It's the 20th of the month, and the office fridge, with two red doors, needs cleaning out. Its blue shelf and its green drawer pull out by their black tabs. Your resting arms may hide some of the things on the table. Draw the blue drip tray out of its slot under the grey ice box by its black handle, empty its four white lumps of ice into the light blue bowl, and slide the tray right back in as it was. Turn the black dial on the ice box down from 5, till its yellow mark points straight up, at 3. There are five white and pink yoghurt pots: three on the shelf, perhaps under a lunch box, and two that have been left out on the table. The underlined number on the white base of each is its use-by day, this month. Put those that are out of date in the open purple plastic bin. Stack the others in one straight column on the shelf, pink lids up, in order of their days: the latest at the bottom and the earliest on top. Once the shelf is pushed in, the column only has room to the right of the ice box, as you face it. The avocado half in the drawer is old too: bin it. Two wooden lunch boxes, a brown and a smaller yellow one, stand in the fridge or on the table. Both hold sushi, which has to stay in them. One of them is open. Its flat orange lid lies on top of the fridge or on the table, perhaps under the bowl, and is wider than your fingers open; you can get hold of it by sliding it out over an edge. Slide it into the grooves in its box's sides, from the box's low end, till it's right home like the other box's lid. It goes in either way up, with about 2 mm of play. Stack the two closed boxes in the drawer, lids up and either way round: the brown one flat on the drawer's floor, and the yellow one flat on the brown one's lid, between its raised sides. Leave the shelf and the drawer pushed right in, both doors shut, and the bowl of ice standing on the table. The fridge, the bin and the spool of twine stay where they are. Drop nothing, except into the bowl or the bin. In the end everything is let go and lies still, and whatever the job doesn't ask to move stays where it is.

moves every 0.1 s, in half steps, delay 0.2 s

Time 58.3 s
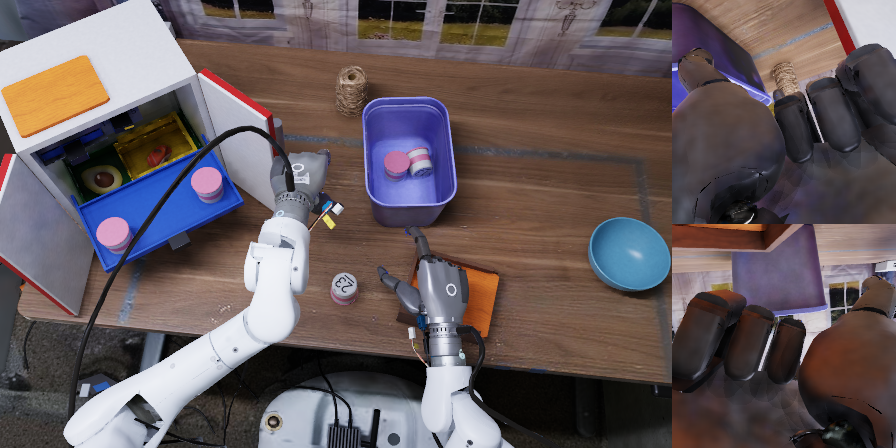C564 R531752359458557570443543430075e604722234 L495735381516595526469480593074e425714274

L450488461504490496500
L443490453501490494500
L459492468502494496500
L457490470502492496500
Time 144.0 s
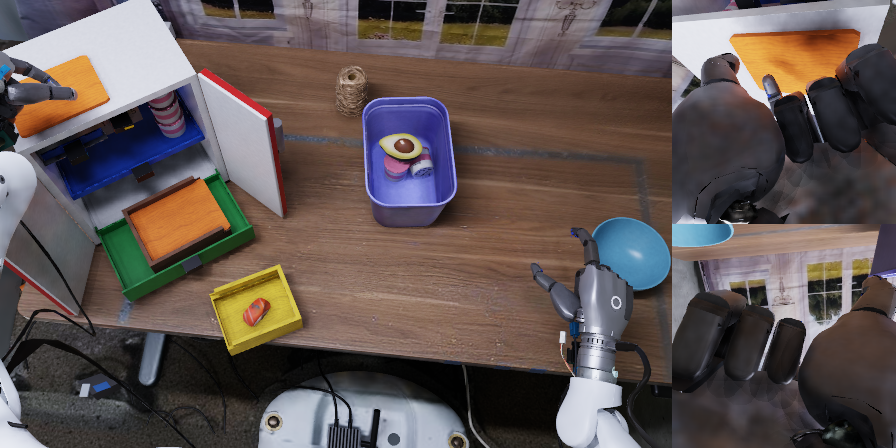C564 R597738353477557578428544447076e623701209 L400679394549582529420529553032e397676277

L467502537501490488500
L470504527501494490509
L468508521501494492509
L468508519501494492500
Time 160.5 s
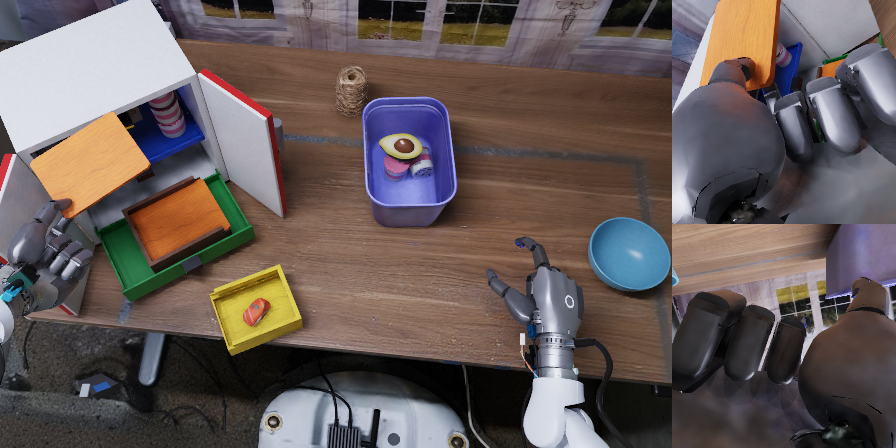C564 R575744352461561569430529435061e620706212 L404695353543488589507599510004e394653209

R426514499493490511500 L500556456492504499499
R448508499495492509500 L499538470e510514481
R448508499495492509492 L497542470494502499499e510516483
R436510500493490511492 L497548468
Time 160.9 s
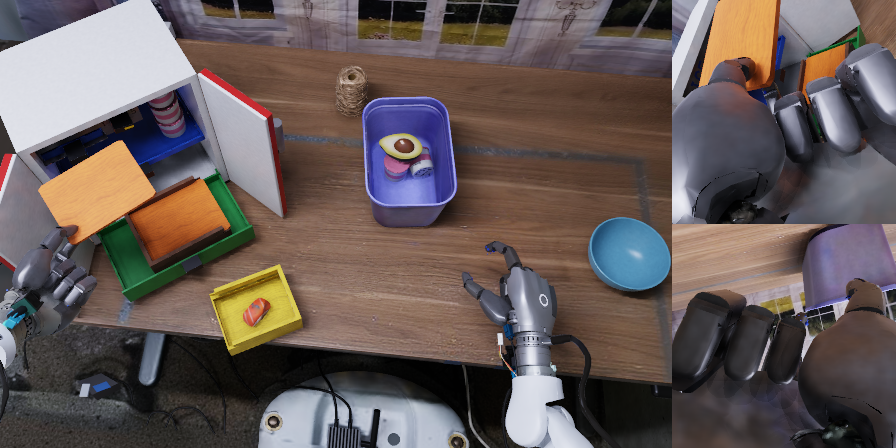C564 R563747351453562563432521429051e618709214 L405703346546491588507600506004e397653205

R426514499491490511500 L494558462494502499499
R450508501495494509500 L495542474494500497499
R448508499495492509491 L497542474494500499499
R436514498493490509491 L497550468494502499499
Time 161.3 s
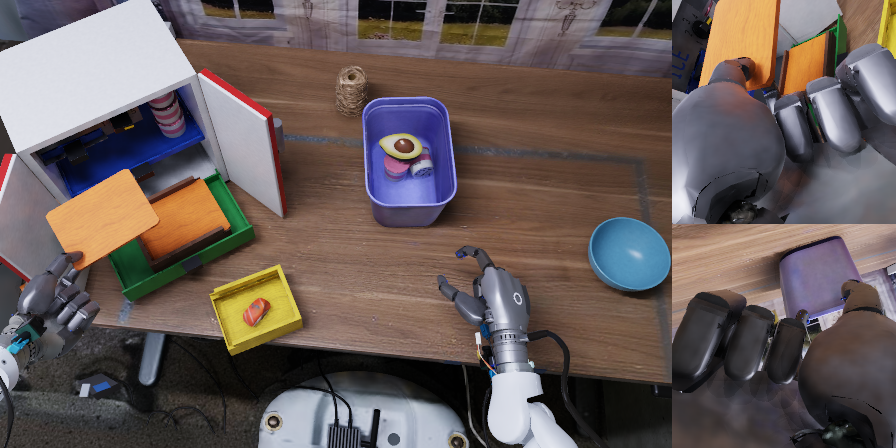C564 R552750351446562557435513425043e615712217 L405712340547494588508600503004e398655202

R426518499491488511500 L498562460492504497499
R450512501495492509500 L497544472
R450510501495494509492 L499544474494500499499
R438514498493492509492 L503552470494502501499
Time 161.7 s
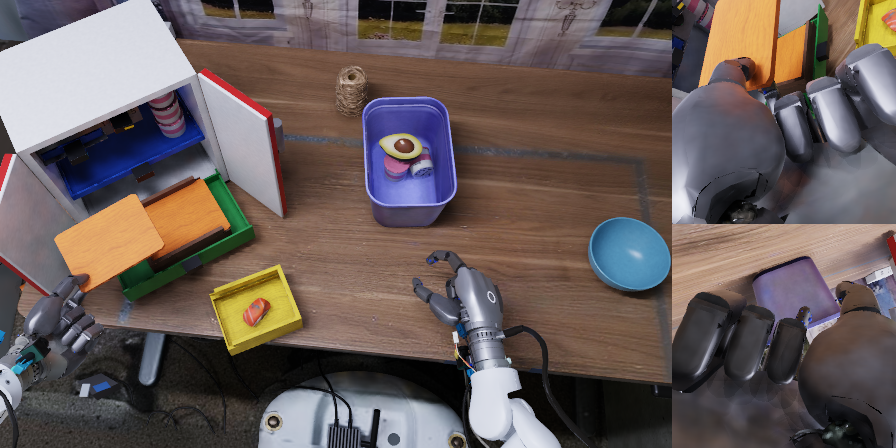C564 R540752351438561550440505420034e611716220 L404722334549496587509600499004e399656200

R425518497491488511500 L502562464494504499499
R450512501495492509500 L499544474
R450510501495492509491 L502544476494502501499
R438514500493490509491 L505552471494504501499
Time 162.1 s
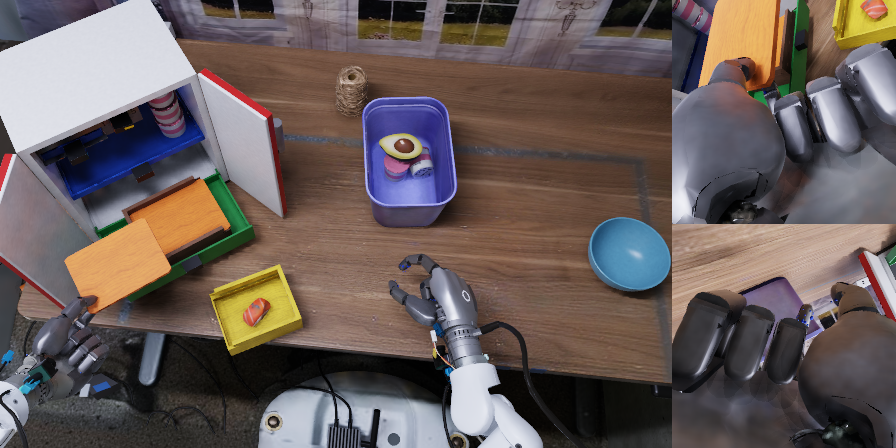C564 R528755350432559543445497417026e607719223 L405731328552498586509600496003e400657199

R426516499491490511500 L509562467494504501499e506520495
R448510499495492509500 L506544475e506518495
R448510499495492509493 L510542479496504498499
R438516500493490509493 L512552475496506500499
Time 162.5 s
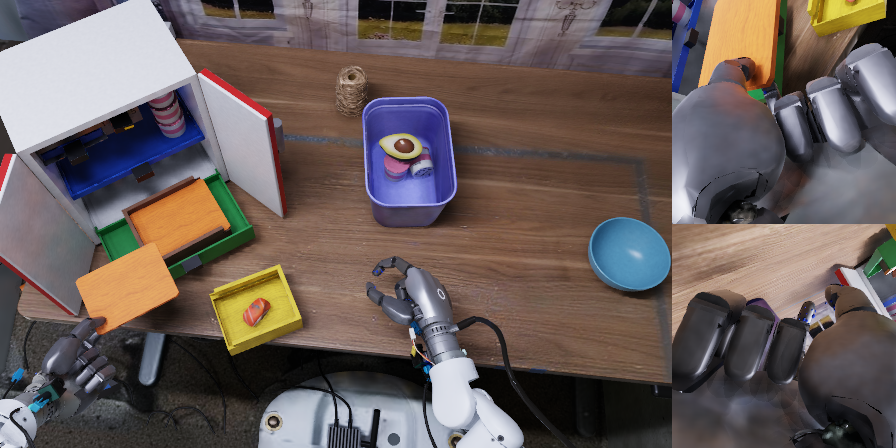C564 R516758350425556536450490414016e602722226 L407741323554502584507599493003e401659198

R423516497491488511500 L513562469494506501499
R450510499495492507500 L508542479
R452512499495494507500 L508544479496504500499
R440518498493492509500 L512554475494506503499
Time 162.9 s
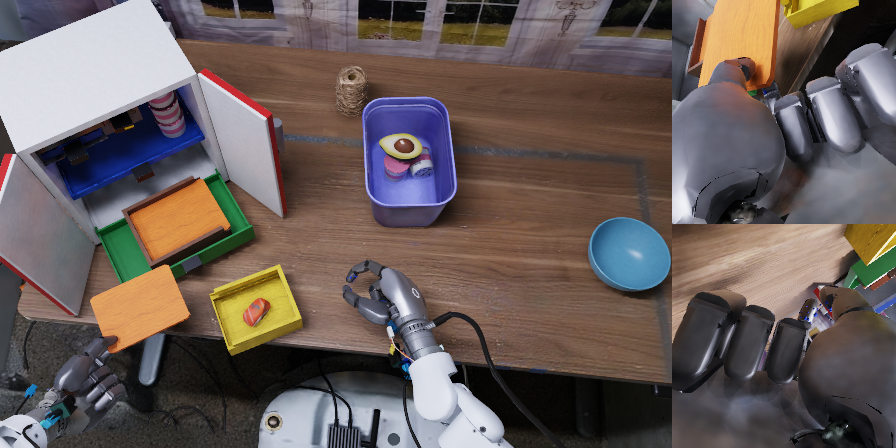C564 R505761349420553529457483412008e597724230 L409751318557505582507599490003e401662199

R433520497493490509500 L515560470494506501499
R458512498496494504500 L510538481
R474512497498498502493 L511532489498502500499
R477514494500500502493 L513532493
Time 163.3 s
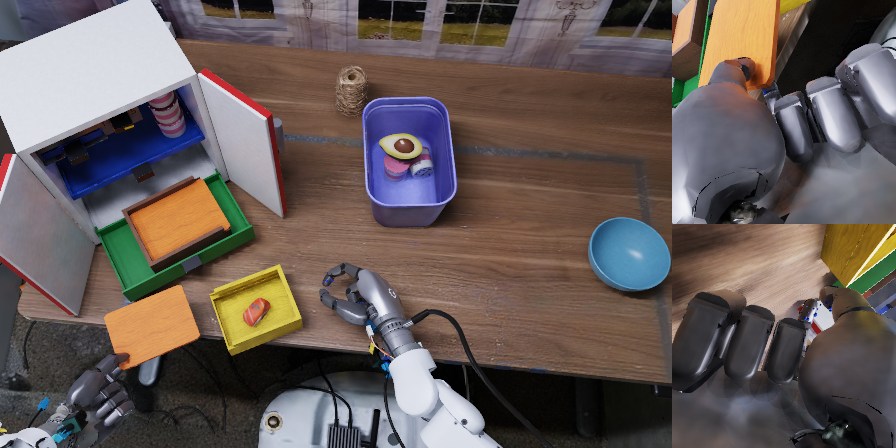C564 R495765348417550523462477411008e592726233 L412760313561507579506599487003e401664199

R479516494 L515530492498502500499
R481512496 L512524495
R486508497 L508518497498502500499
R488506497 L506516497
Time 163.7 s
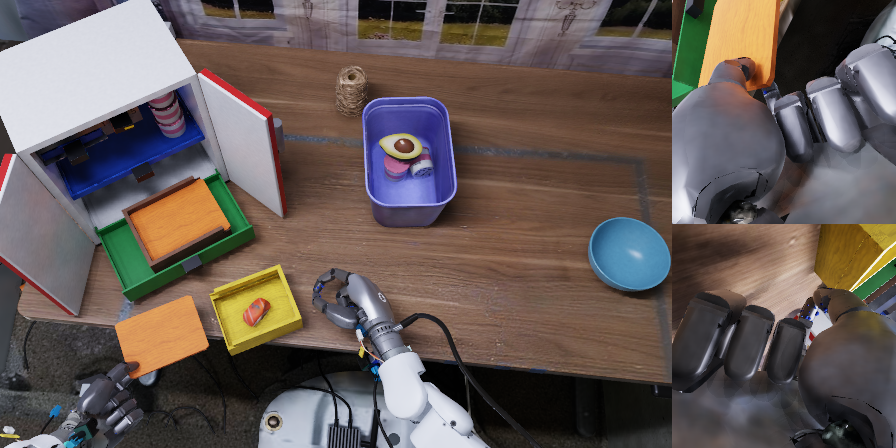C564 R491768347416550522462476411000e590727234 L415766311562508578505599486003e401666200

R490506497 L506514497e504514500
R492506499 L506514497498502502499
R490502497 L502508498
R486500497
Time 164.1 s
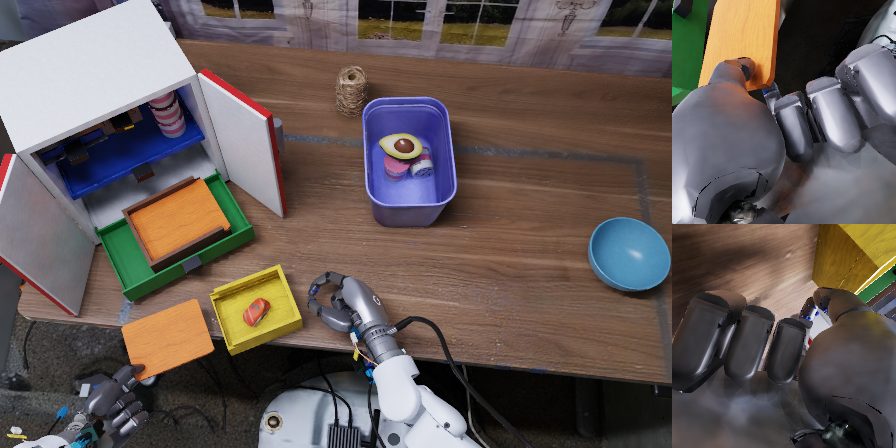C564 R489769346416550522462476411000e588727234 L416768311563509577504599485003e401668200

R490498497
hold
hold
hold
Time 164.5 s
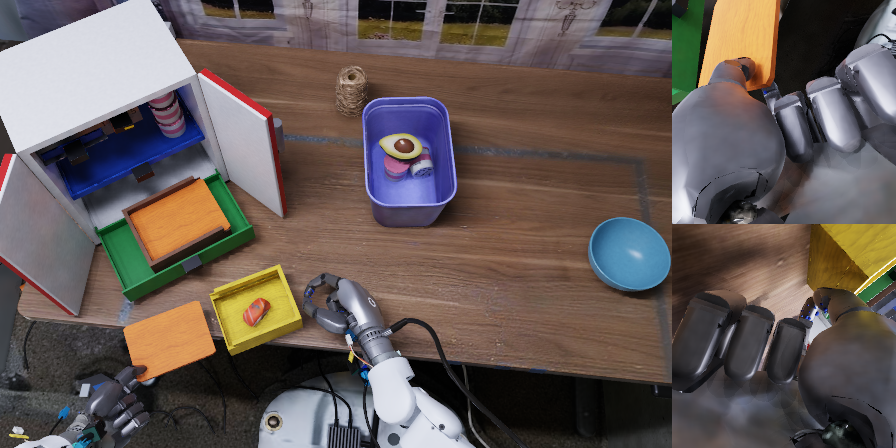C564 R487769346416549522462476411000e587728234 L416769311563510577504599484003e401668201

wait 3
L506500501
L511498505498500500499
L517496506498500500499
L517494508498500502499
L517492508498500502499
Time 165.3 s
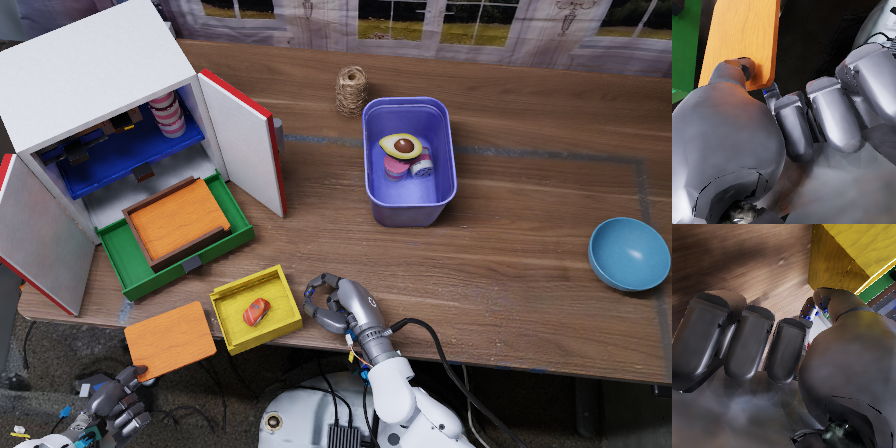C564 R487769346416550522462476411000e587728234 L417769311563512577503598483003e401668201

L511494507
L511496507
L513498507
L517498508
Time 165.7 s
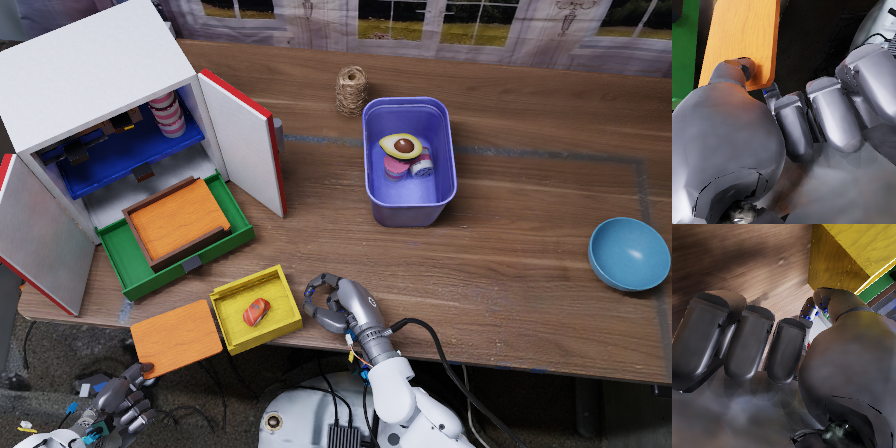C564 R487769346416550522462476411000e587728234 L419768312563513577502598481003e401668201

L517500508
L515504509
L513508507
L513506507
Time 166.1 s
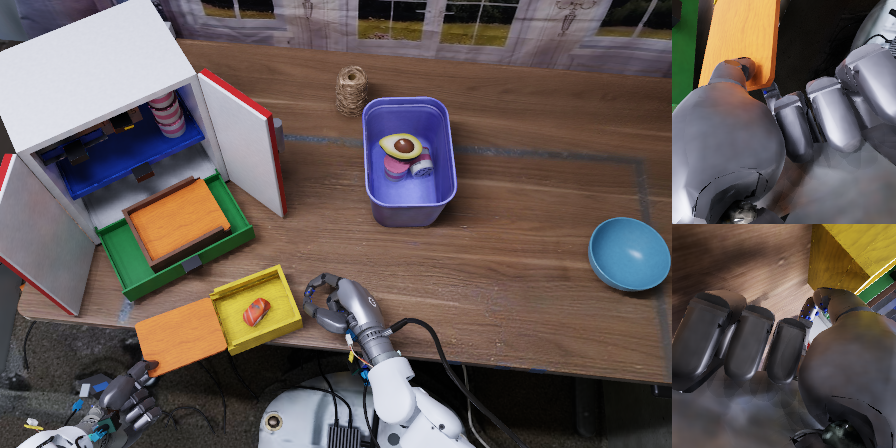C564 R487769346416550522462476411000e587728234 L422769313563513577502598482003e401669201

L513504507
L513500505
L515500505
L517500506
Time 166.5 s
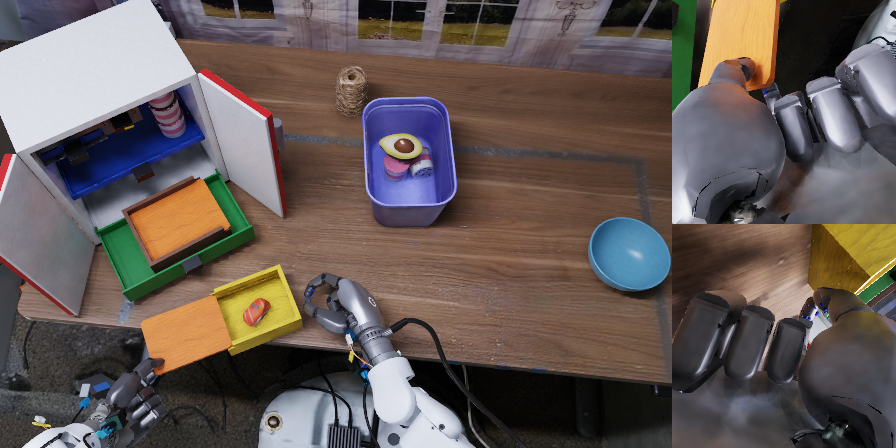C564 R487769346416550522462476411000e587728234 L424769314563513577502598482003e401671202

L515500507
L510500503
L504500502
hold
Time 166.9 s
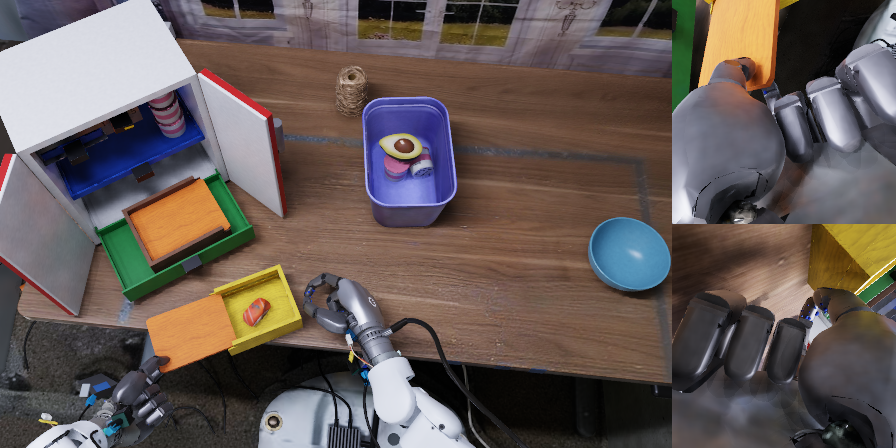C564 R487769346416550522462476411000e587728234 L426770315563513577502598482003e401672203

hold
R494502503 L521500508
R490504505 L538500514500500498499
R489506507 L548500517
R489506507 L548500519502502496499
R492504505 L550500521
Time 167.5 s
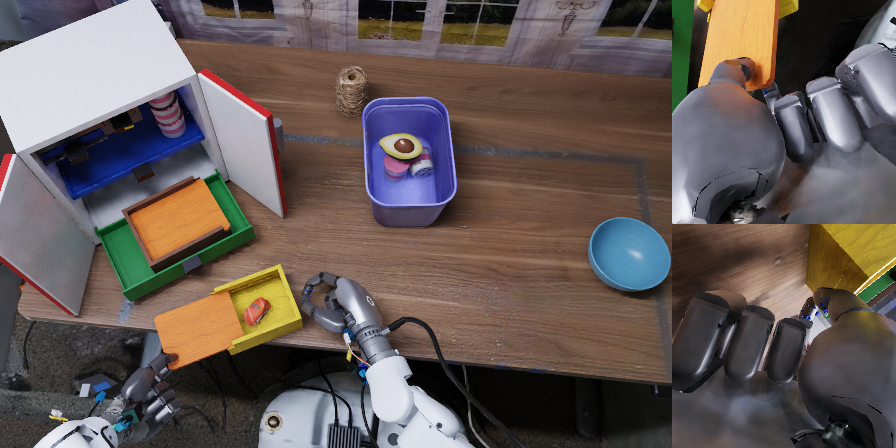C564 R486769347416550523462476411000e586728235 L431770317563513577502598481003e401674204

L550500521502500496499
L552500521
L552500521502500498499
L538498514
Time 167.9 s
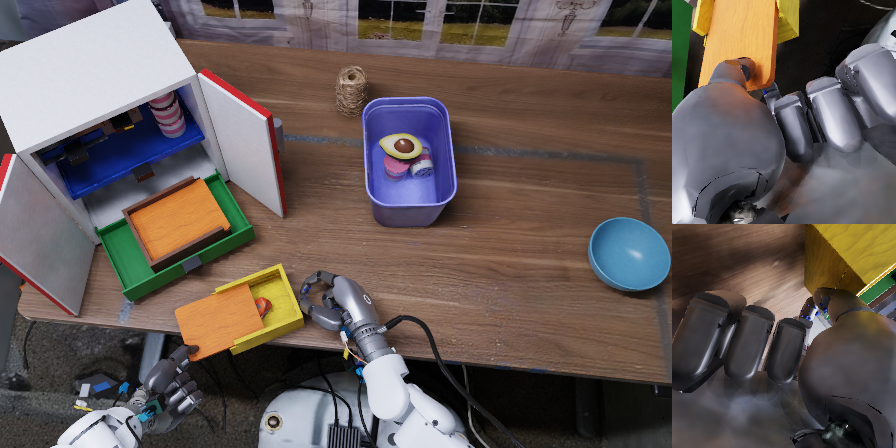C564 R485770347416550523462477411000e585728236 L441770321563511577504598482003e402678206

L521498508
L507498505502502498517
L502498502502502500517
L473498489500500500510
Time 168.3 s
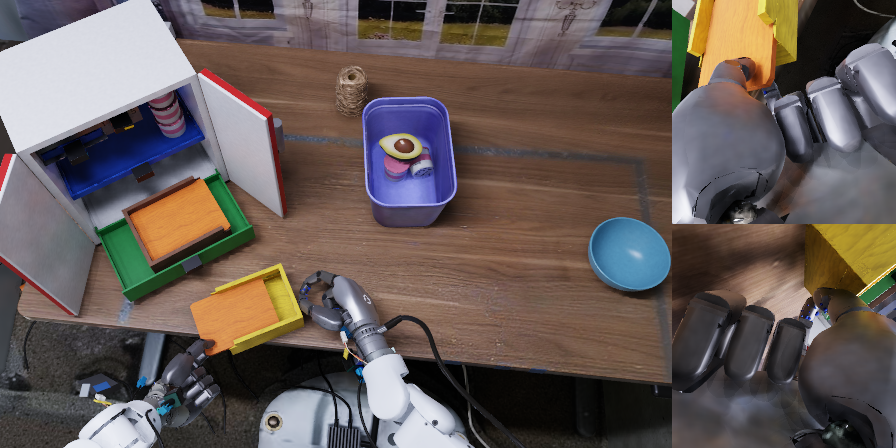C564 R485770347416550523462477411000e585728236 L446770323563510577505598483006e402680207

L444498477
L435504474
L459502490489498511500
L480498504478500520500
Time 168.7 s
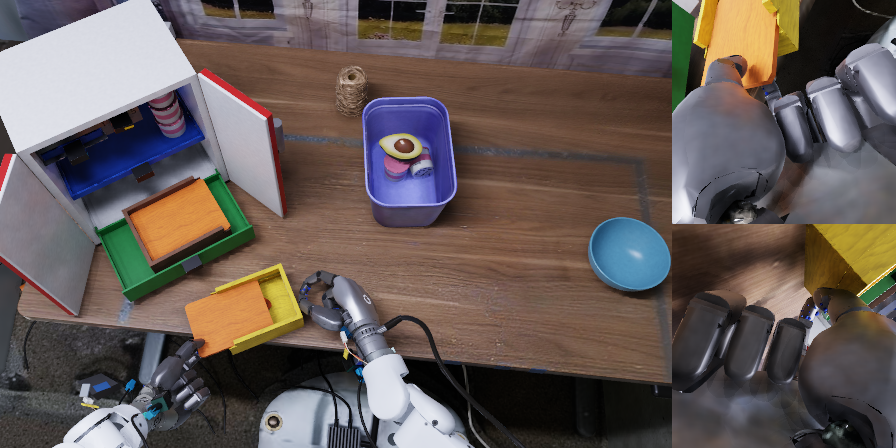C564 R485770347416550523462477411000e585728236 L438770320564510576505598483016e401677207

L496488517474502523500
L494486523476502522500
L504486520487502513483
L510490515498502504483
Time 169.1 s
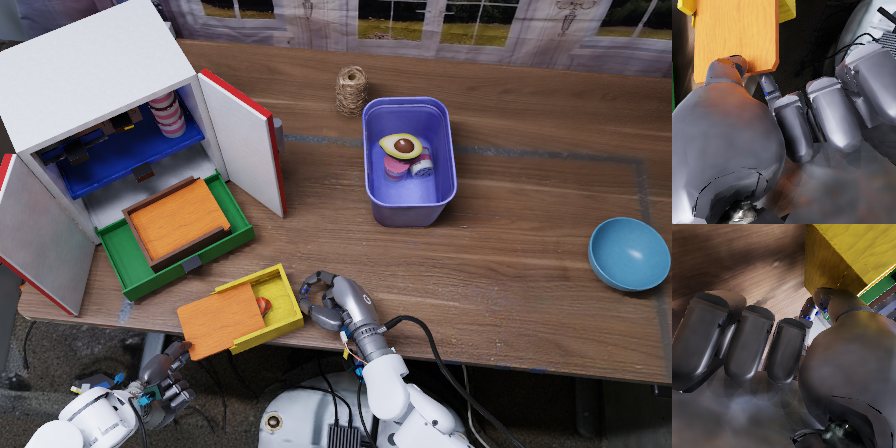C564 R485770347416550523462477411000e585728236 L435770321560534572491593464016e397675212

L523498510e486488525
L533500513e483486536
L541500510
L539502508
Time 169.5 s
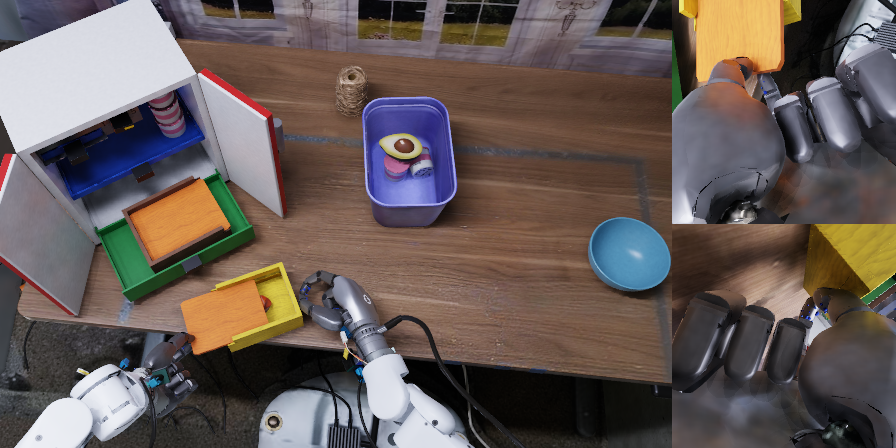C564 R485770347416550523462477411000e585728236 L438769325559536572488593464006e395674219

L529500505
L525500506e487480531
L523500506e486474538
L522500502
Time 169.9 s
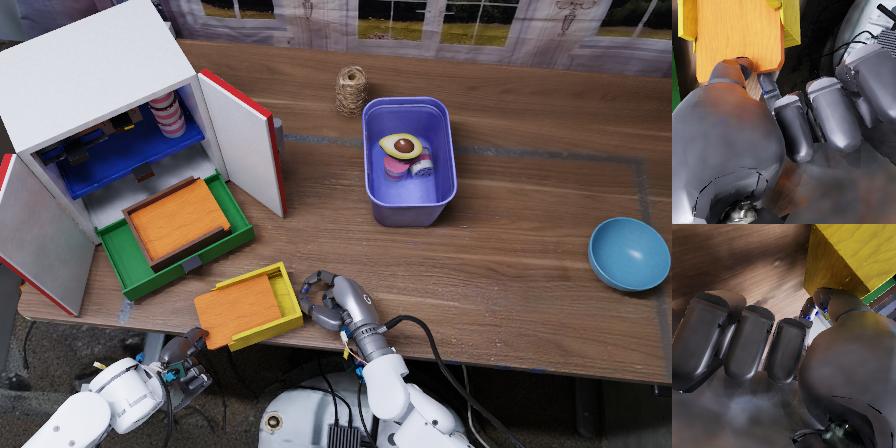C564 R485770348416550523462477411000e585728236 L443769327559535572489593464006e393674224

L518502498
L514502499
L514502499e492482525
L514502501e491480529
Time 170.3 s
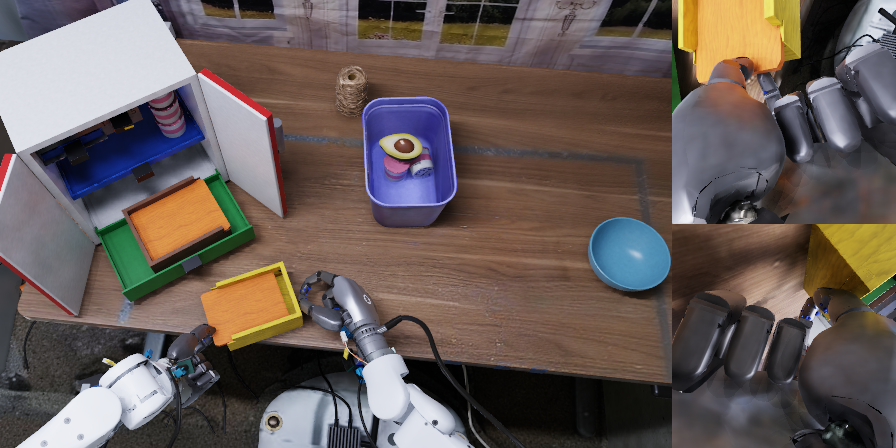C564 R485770347416550523462477411000e585728236 L446769328559535572488593464006e392671229

L514502501
L514502501
L510502499
L506500497
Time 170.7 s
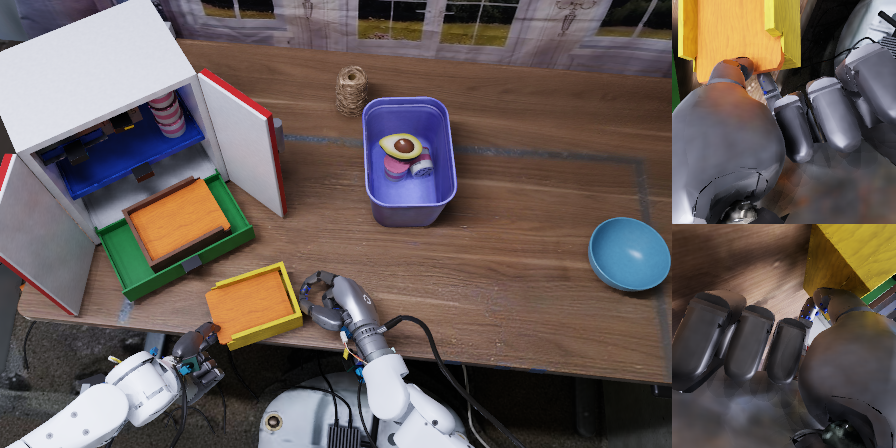C564 R485770347416550523462477411000e585728236 L448769329560535572488593464005e391669233

L504500496
L504500496
L504500496
L504502496
L504502498
L504502498
L500500498500500500514
L498500500500500500511
L479500494500500500506
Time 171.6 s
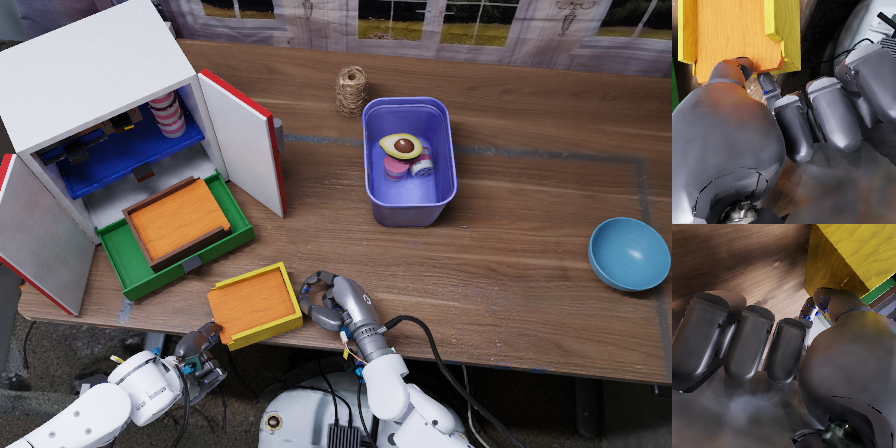C564 R485770347416550523462477411000e585728236 L448769328560536572489593464006e391669233

L463498492
L463498496
L477494510502498502487e497484506
L486490521502498502487e494484521
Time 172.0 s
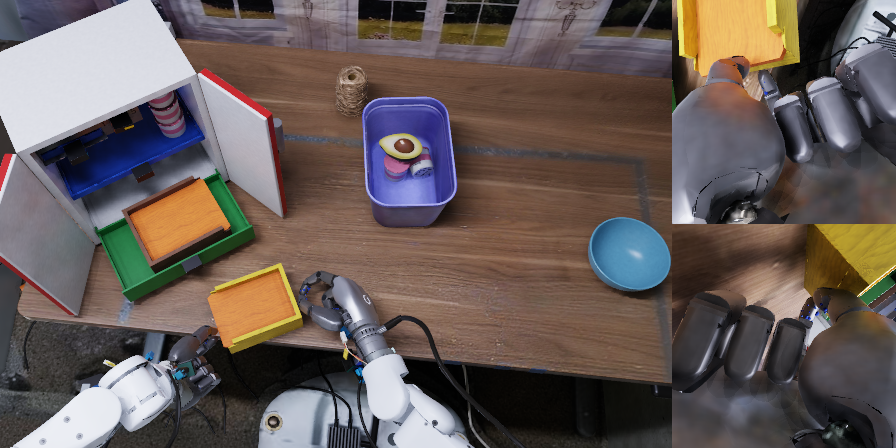C564 R485770347416550522462476411000e585728236 L445769326560536571489592463012e391668231

L494492521
L501496514
L503498510
L505498510
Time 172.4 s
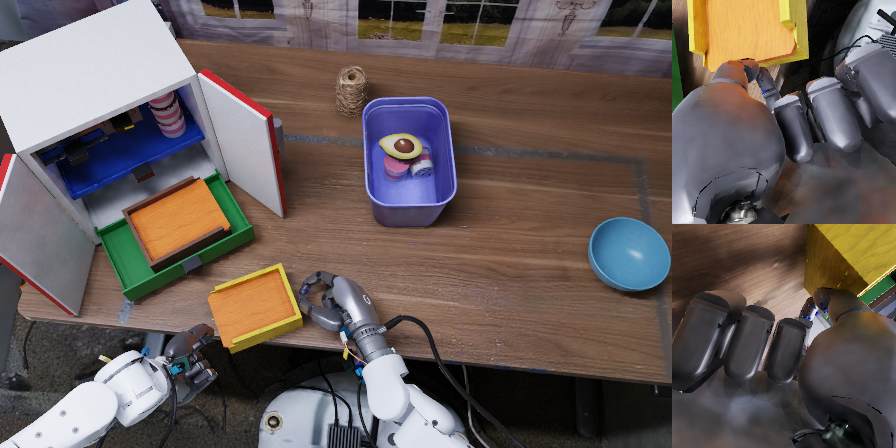C564 R485770347416550522462476411000e585728236 L445768328560536572489592464000e390667232

L507498509
L509498511
L509500511
L505500510
